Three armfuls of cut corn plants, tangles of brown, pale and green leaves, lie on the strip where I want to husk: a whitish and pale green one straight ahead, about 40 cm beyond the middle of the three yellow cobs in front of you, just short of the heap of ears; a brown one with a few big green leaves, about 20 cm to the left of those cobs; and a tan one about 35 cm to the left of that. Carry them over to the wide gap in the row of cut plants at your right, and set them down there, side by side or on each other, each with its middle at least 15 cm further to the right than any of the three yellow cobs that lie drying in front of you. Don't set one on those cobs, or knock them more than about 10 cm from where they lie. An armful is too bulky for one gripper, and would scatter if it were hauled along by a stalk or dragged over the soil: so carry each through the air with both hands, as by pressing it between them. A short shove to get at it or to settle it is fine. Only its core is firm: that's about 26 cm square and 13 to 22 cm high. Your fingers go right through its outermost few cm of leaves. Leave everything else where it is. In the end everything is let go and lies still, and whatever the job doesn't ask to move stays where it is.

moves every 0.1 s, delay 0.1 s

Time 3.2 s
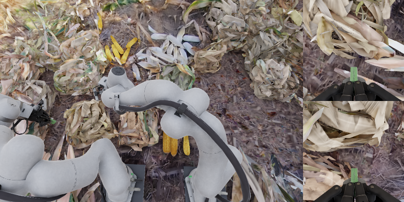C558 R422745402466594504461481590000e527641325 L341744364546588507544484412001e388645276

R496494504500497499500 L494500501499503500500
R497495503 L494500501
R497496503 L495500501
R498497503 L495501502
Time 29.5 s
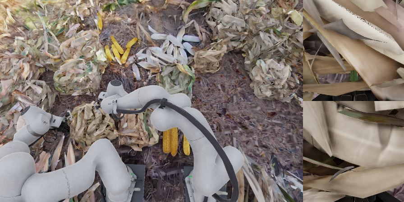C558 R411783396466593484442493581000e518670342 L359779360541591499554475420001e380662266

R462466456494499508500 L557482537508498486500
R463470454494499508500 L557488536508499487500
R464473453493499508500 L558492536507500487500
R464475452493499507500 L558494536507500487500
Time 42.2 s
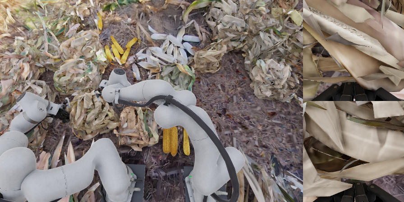C558 R413767409460591489447487584000e522664343 L359766378543590505548482414001e377662273

R468489477497501504500 L535495519501499493500
R468489477497501504500 L535496519501499493500
R468489477497501504500 L535496519501499493500
R468489477497501504500 L535496519501499493500
R468489477497501504500 L535496519501499493500
R468487477497501504500 L535493519501499493500
R468484476497501504500 L535491519501499493500
R469477476497502504500 L535483519501500493500
R469470475497502504500 L535476519501500493500
R470460474497502504500 L535466519501500493500
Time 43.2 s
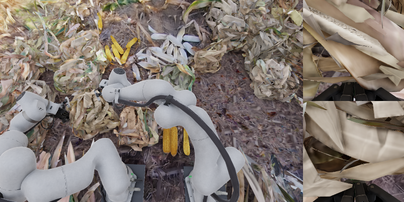C558 R413765409460591489448487584000e522663342 L359764379543590505547482414001e378662273

R470453473497502504500 L535459517501501493500
R471447471497502504500 L535453516502501493500
R472444470497503504500 L535451515502501493500
R472445469497503504500 L536452515502502493500
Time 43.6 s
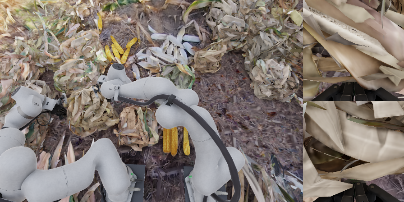C558 R413753410460591490449486585000e524658340 L358752380543590505547482414001e380658272

R473447468497503504500 L536454514502502492500
R473458467496502504500 L536464515502502492500
R473467468496502504500 L536472515502502492500
R473480468496501504500 L535483515502502493500
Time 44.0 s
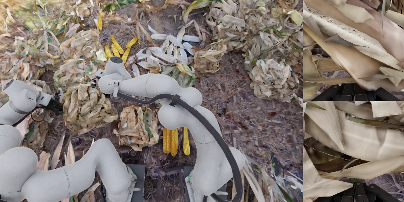C558 R413741410460591491450486586000e526653337 L358741380543590504546482413001e382655272

R472488469496501504500 L535490515502501493500
R471492470496501504500 L535493515502501493500
R471493470496501504500 L535494515503501492500
R471493470496501504500 L535494515503501492500e495509498
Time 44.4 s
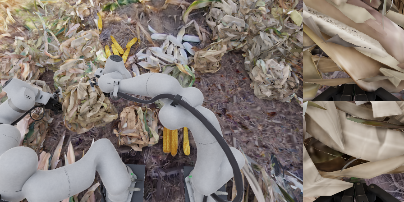C558 R413739409460591491450486586000e527651336 L359740379543590503546481413001e383654271

R471493470496501504500 L535494515503501492500
R471493470496501504500 L535494515503501492500
R471493471496501504500 L535494515503501492500
R472490467496501504500 L536491512503501492500
R473487463497501504500 L536488508503501492500
R476477452497501504500 L539479497503502492500
R479469442497502505500 L541471487503502493500
R483456427497502505500 L544460473503503493500
R487447416497503505500 L546453462503503493500
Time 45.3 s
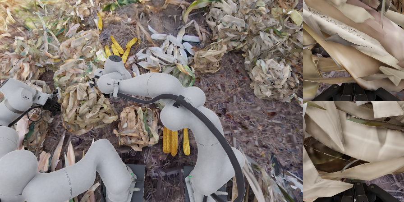C558 R414734403461592491450487586000e529646332 L360734373544590503545481413001e386653266

R491441408497504506500 L549448455503503493500
R495439404497505506500 L551448452503503493500
R502443407498505506500 L557452457502504494500
R508447412498506506500 L561456463502505494500
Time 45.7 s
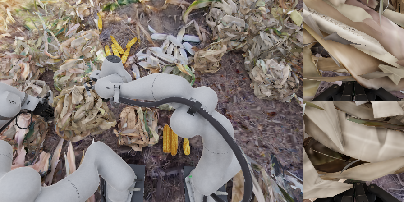C558 R418718384460591490452488587000e537633319 L363718355545589503543481412001e396649253

R516454422499507506500 L570463474502506493500
R522459430499508506500 L576468481503507493500
R530466440500509505500 L585475491504508492500
R535471446500510505500 L592479496504509492500
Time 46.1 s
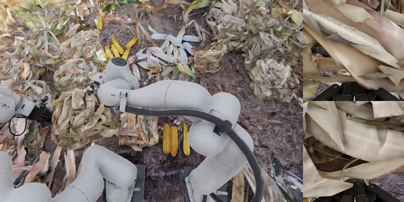C558 R430707370459591492457489590000e548623302 L373707344546589500539480410001e405647244

R543477454501510505500 L602485504504510492500
R549482461501510504500 L609489510504510491500
R555486468501510504500 L618494516503510491500
R558489474501510504500 L623498519502509491500
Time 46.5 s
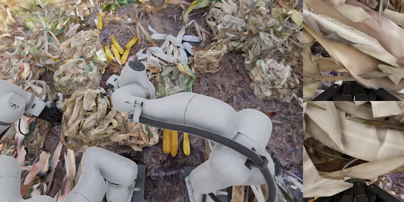C558 R451703363459591497467488594000e561619283 L392702344547588497528482406001e410649238

R560491477501510504500 L626500521502509491500
R559491479501511504500 L626501522503509491500
R559490480501511505500 L626501522503509491500
R558489481502510505500 L625500522502509491500
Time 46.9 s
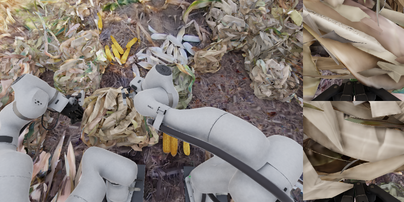C558 R478703362459591502479489597000e572621264 L418702348549587492517482403001e410650237

R558488482502510505500 L625499521502509491500
R558488483502510504500 L625499519501509490500
R559488485502510503500 L626498518500509490500
R559488486503510503500 L626498516500508490500
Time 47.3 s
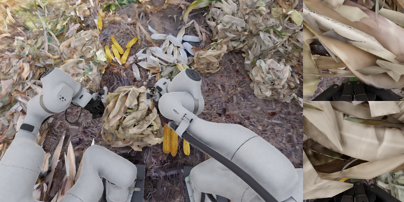C558 R505703360458591507491489599000e580629247 L443702354550586489505484401001e405649242

R559489488503509503500 L626498515499508491500e475483546
R559490489503509503500 L625498514498509492500e481474555
R558490490502509503500 L625498514497509493500
R558491492502510503500 L624499513497509494500
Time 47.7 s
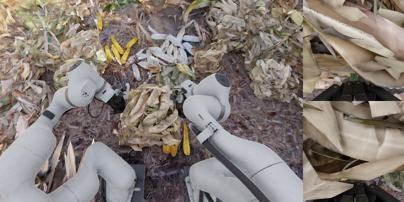C558 R531703358459590512502488599000e581639232 L470700359552584485494486401001e401644254

R558491494502510503500 L623499513497509494500
R557491495502510503500 L622497513496509494500
R556491497502510503500 L622496512496509495500
R556492499502510503500 L621495512497509496500
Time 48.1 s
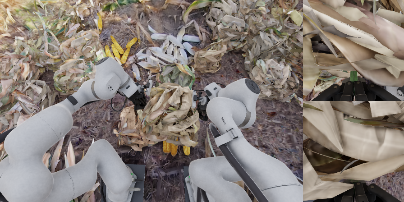C558 R558703356461590518514486598000e577646224 L497701364553582479483486402001e403634273

R556493501501509503500 L621496512497510496500
R556492503500509503500 L621497512498510496500
R555494503500508503500 L620501511498510495500
R554497504499508503500 L619505508498510496500
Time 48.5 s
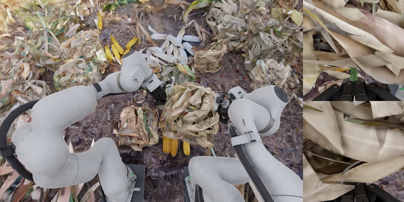C558 R583704353464590525525484595000e572648222 L523700368552581472473485405001e417625291

R552504503499508504500 L617511504498510496500
R552509503498507504500 L616515500499510497500
R550515502498507504500 L615521496500509497500
R550520502499507503500 L614525492500508497500
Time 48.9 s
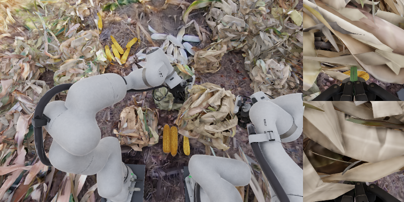C558 R606707349466590528534484593000e570645225 L548704370552578465463484409001e440620303

R548527501499506503500 L612531487500508497500
R545532499499506503500 L610536482500508498500
R543538497499505503500 L608540477499508498500
R542541496499505503500 L607542473499508498500
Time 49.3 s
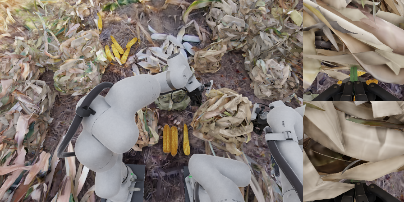C558 R627717343468589531542484589000e573639230 L572714369551577462456485411001e467622305

R542543496499505503500 L607544470498508498500
R542544496499505503500 L606544468498508497500
R542544498498504504500 L605544467497508497500e574548511
R541544500498503504500e542481543 L604543466496508496500e567552515
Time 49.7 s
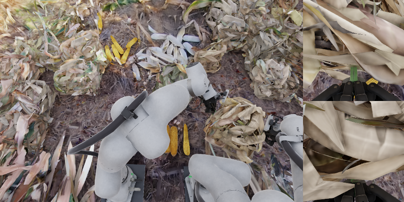C558 R647731334471589535550483585000e580635237 L594728365548578460450487414001e490632306

R542544502498503504500 L604542466495508496500
R542543503498503504500 L604540467495507495500
R542543504498504504500 L604539467495507495500
R542542504498503504500 L603539467495506494500
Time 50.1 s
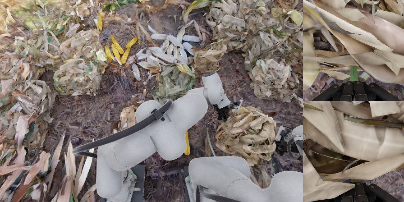C558 R667746326473590536555484582000e593633246 L615743359545578456443487419001e506647309

R537541506499502504500 L597539468494505495500
R533540510501502504500e553529504 L591540468494504495500
R525539514502500504500e549535494 L580540469494502496500
R519540518503499504500 L572539469494500496500e524573520
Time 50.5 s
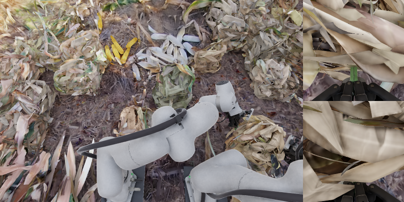C558 R683760318476591533560487579000e607637251 L634757354543578454438488422001e517664313

R508538524504498505500 L559534472493499496500e517562518
R500534529505498505500 L550528476493497496500
R492528534505498505500 L541521480495497496500
R487523536504498504500 L536515481495496496500
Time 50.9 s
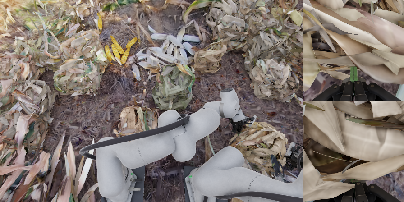C558 R689773314475591534560486579000e616645249 L641771352542577452436487424001e522679317

R485519535503498504500 L534512480495496496500
R483517534502498504500 L532511478495496495500
R483512533502498503500 L532506478495496495500
R483508533502498503500e510513497 L531502477495496495500
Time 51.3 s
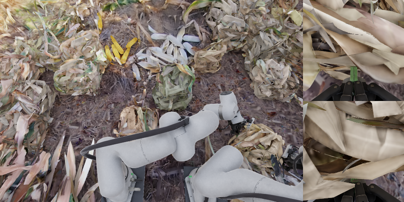C558 R690781315474590535560486579000e621651247 L641779353541577452436486424001e523685319

R482501533502499503500 L531496477495496495500
R482496532502499503500 L531491477495496495500
R482493532502499503500 L531489476495496495500
R482492532502499503500 L531487476495496495500
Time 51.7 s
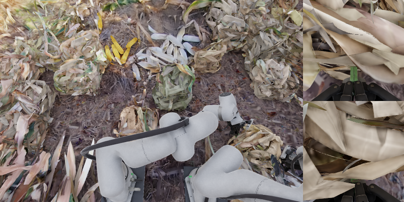C558 R690783315474590535559486579000e623653246 L642781353541578452436487424001e523688319

R482491531502499503500 L530487476495496495500
R481491532502499503500 L530487476495496495500
R481492532502499503500 L529488476494496495500
R481492532502499503500 L529488476494496495500
R483492530502499503500 L527488477494496495500
R485492528502499503500 L525489479494496495500
R490492523 L520491483495496495500
R496493519501500502500 L515493488495496496500
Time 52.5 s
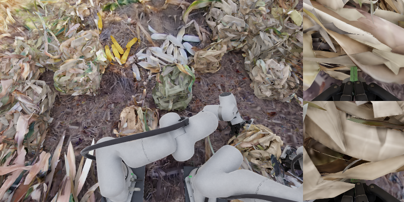C558 R690783315474590536560486579000e623653246 L642781353541577452436487424001e523688319

R506493511 L506496496495495496500
R515493503500500500500 L497499503495495497500
R524491497500501499500 L489500511496496497500
R534490490500501497500 L480500519497496498500
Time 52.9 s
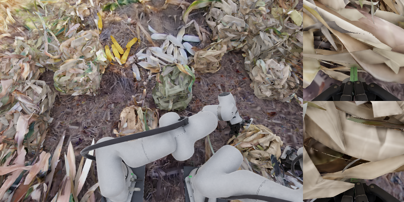C558 R690784315472589537560487579000e624655245 L642781353543576451437486424001e523687320

R539472490500502495500 L476483526498496499500
R543455491499502494500 L473467532499497500500
R541427497499502493500 L474440534499497501500
R536405504499501494500e475469502 L474422533
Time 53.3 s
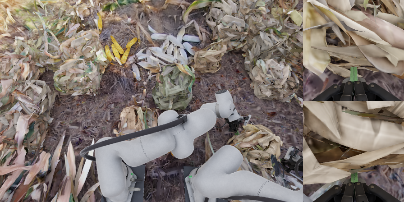C558 R694779315471588538561486578000e623655245 L641774359546573450438487423001e521683322

R527395509498500493500e470463505 L469417535500498503500
R519395512497501494500 L464421536501497505500e475447510
R506410522497501494500 L454437542502496505500e473448510
R495424531497500494500 L445450546502495505500
